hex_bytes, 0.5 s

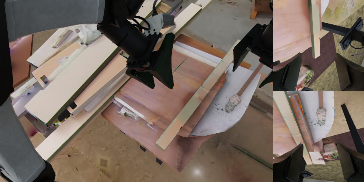R 267 450 375, 0 99 12, 72 8 -69, 69. L 37 434 343, 68 72 -12, 58 -63 -51, 67. Camera 551, -4 81 59, 100 5 0

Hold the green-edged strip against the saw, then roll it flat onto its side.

80080080080080080030A8038007FB8008008003A5
